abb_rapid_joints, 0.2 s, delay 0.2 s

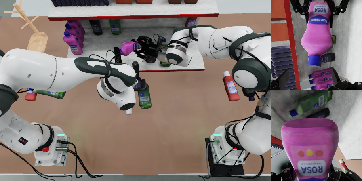R joints 36 28 4 -115 145 129 -48, 528 35 219, 39 91 -13, -42 5 -91, 64. L joints -30 12 -38 -132 94 102 -47, 432 124 269, 94 20 -26, -27 1 -96, 88. Camera -94 15 1044, 36 0 -93, 0 -100 0
T_ROB_R: MoveAbsJ [36.1,27.7,3.9,-115.2,145.2,129.3,-47.9], vmax, fine, tool0;
T_ROB_R: g_MoveTo 63.8;
T_ROB_L: MoveAbsJ [-30.4,11.9,-38.4,-132.3,94.0,101.7,-46.6], vmax, fine, tool0;
T_ROB_L: g_MoveTo 87.9;

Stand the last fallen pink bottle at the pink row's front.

T_ROB_R: MoveAbsJ [37.6,33.2,4.6,-108.4,152.2,129.0,-53.4], vmax, fine, tool0;
T_ROB_R: g_MoveTo 24.0;
T_ROB_L: MoveAbsJ [-30.1,13.0,-38.3,-130.2,95.7,108.0,-38.5], vmax, fine, tool0;
T_ROB_L: g_MoveTo 88.6;
